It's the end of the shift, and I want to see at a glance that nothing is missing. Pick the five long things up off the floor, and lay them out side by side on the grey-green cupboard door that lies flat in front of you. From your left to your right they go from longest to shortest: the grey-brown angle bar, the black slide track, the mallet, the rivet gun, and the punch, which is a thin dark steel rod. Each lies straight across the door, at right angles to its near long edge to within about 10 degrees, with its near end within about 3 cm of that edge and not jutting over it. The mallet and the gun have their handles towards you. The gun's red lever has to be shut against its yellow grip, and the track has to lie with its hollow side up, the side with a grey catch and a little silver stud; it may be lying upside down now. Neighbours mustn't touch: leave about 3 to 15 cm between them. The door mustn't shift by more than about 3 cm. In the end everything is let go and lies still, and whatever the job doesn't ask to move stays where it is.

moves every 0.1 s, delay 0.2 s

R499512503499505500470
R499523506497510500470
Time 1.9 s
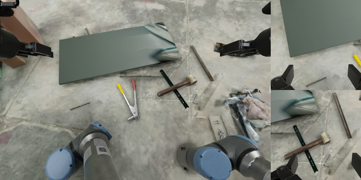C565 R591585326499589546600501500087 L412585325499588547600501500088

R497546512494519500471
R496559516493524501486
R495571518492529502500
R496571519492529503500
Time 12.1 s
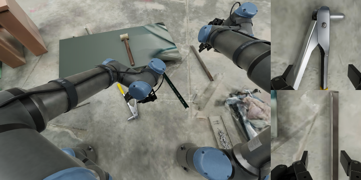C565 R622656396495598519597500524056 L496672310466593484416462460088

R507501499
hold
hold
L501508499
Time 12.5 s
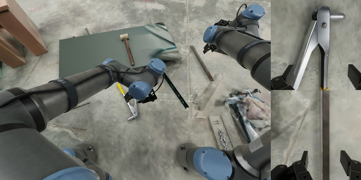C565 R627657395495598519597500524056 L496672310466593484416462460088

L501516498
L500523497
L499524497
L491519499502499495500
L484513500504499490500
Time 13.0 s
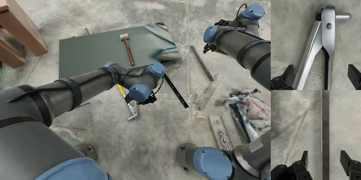C565 R628657395495598519597500524056 L497677310466593484416462461088

L484507504509499481500
L491507506512499475500
L496505506511499477500
L498503504508500483500
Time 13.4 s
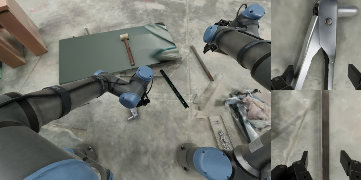C565 R628657395495598519597500524056 L492683310481598491412479458088

L499501502504500493500
L500500501502500497500
hold
hold
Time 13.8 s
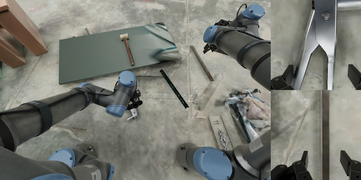C565 R628657395495598519597500524056 L491684312500600500410500456088

hold
L500499501500500500460
L500499501500500500460
L500499500500500500460
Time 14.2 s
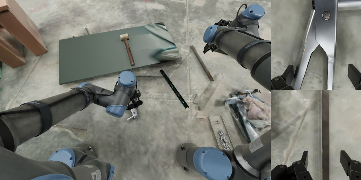C565 R628657395495598519597500524056 L491684312500600500410500456087

L499499500500500500460
L499499500500500500460
L500500500500500500460
L500500500500500500460
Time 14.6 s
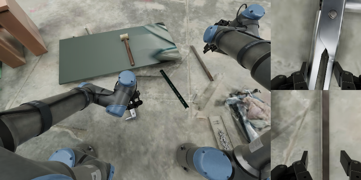C565 R628657395495598519597500524056 L491684312500600500410500456045

L500500500500500500460
L500488500500500500460
L500476500
L501453508500495500490
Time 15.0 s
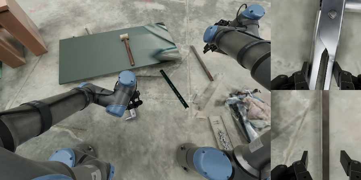C565 R628657395495598519597500524056 L491684311500600500410500457044

L502440513501490500490
L506435530501478500490
L508440539501470500490
L510456552500461500490
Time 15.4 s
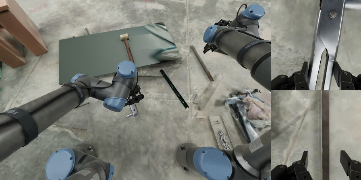C565 R628657395495598519597500524056 L492667314500600499414499449044

L509469554500458500490
L510485557500456500490
L511491557501457500490
L511498557500457500490
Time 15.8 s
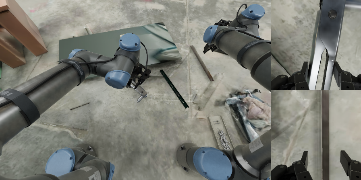C565 R628657395495598519597500524056 L495652332500600500447499415044

L510498558500456500490
L510500557500456500490
L511499557500456500490
L511500557500456500490
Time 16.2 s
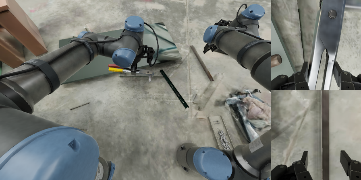C565 R628657395495598519597500524056 L500651353500600500500500400044

L510499557500456500490
L510500556500456500490
L510499557500457500490
L510500557500457500490
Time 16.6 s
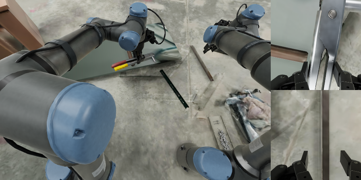C565 R628657395495598519597500524056 L504651374500600500554500416044

L510499557500457500490
L510500557500456500490
L510499558500456500490
L510505557500456500490
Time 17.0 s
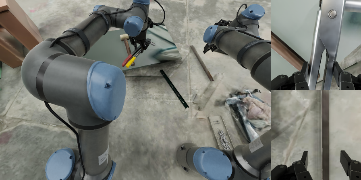C565 R628657395495598519597500524056 L508651395500600499590500457044

L510510557500456501490
R501511500 L508527546500464501490
R502522500 L506539538500471500490
R503534499501501500500 L503544519500485500490
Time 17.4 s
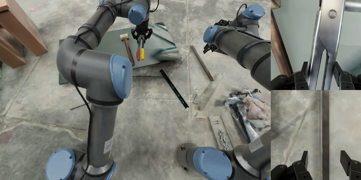C565 R628657395495598519597500524056 L511652413500600499600500504044

R503538499 L502537511501492500490
R502534499 L500525502
R502527499 L500518501
R501514499 L500508500
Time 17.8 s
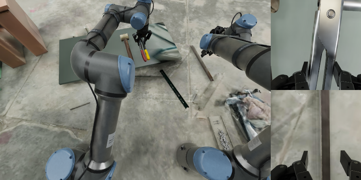C565 R629668395495598520597500523056 L513667423500600500595500530043

R500506499 L499503500
hold
hold
hold
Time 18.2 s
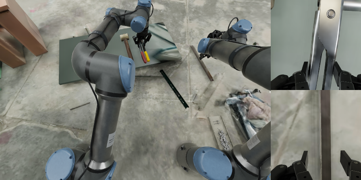C565 R629673395495598520597500523056 L513671423500600500595500530043

R498507499500500500494 L500499500500500500528
R496513498500499500494 L500499500500500500528
R496517499500499500494 L500487500500500500528
R498517499 L500475500500500500519
R499515500 L494453493500503500506
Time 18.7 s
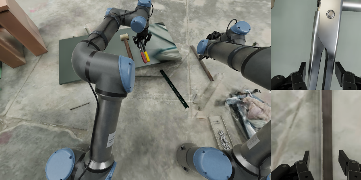C565 R628676394495598520597500524050 L513671423500600500595500530057

R499514500 L488440486500505500500
R499508500 L472445470500511500500
R499504500 L462460458500515500500
L452482446500520500500
